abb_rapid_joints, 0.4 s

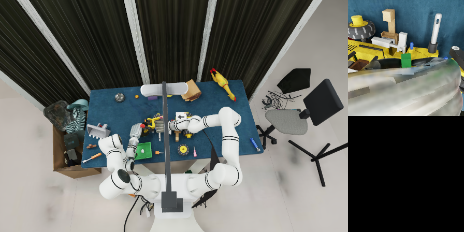R joints 83 -78 17 -89 -70 3 -55, 393 30 126, 26 -25 -93, 3 97 -25, 15, tips -5 93 116, -20 109 146, -18 82 83, -33 77 73, -53 77 67. L joints -62 -107 28 -85 26 95 -20, 412 149 55, 26 -73 -63, 97 20 16, 8, tips -6 99 128, 14 107 155, 19 77 104, 39 77 99, 54 76 80. Camera -154 7 1356, 45 -3 -89, -6 -100 0
T_ROB_R: MoveAbsJ [82.9,-77.9,17.1,-89.4,-69.9,3.1,-54.6], vmax, fine, tool0;
T_ROB_R: g_MoveTo 15.0;
T_ROB_R: Set_thumb [-4.8,93.5,116.2];
T_ROB_R: Set_index [-19.6,109.1,145.9];
T_ROB_R: Set_middle [-18.0,82.2,82.6];
T_ROB_R: Set_ring [-32.6,77.3,73.1];
T_ROB_R: Set_little [-52.5,77.2,67.4];
T_ROB_L: MoveAbsJ [-62.4,-107.2,27.8,-85.1,25.9,95.1,-19.5], vmax, fine, tool0;
T_ROB_L: g_MoveTo 7.8;
T_ROB_L: Set_thumb [-6.2,98.7,127.8];
T_ROB_L: Set_index [14.5,107.1,155.5];
T_ROB_L: Set_middle [19.5,76.8,104.5];
T_ROB_L: Set_ring [39.0,77.0,98.8];
T_ROB_L: Set_little [54.2,75.6,80.5];

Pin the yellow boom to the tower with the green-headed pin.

T_ROB_R: MoveAbsJ [83.4,-77.7,16.2,-89.7,-69.3,3.9,-54.5], vmax, fine, tool0;
T_ROB_R: g_MoveTo 24.9;
T_ROB_R: Set_thumb [-5.3,92.5,118.3];
T_ROB_R: Set_index [-19.6,109.7,146.1];
T_ROB_L: g_MoveTo 0.0;
T_ROB_L: Set_index [14.5,107.0,155.4];
T_ROB_L: Set_ring [39.0,76.9,98.6];
